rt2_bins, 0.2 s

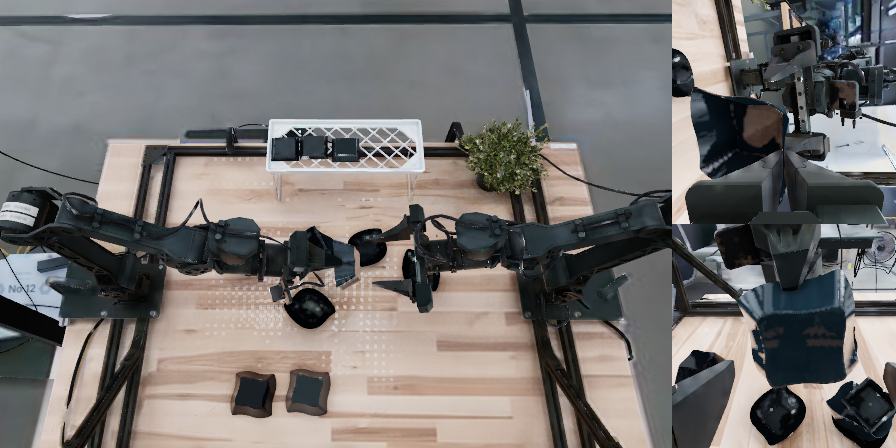R -9 -67 235, -1 97 -25, 100 1 -1, 79. L -18 11 258, 2 -98 -20, -12 -20 97, 1. Camera -303 10 1049, 41 0 -91, 0 -100 0

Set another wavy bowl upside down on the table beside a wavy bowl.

0 128 147 123 130 127 128 0 128 128 128 128 128 128 255
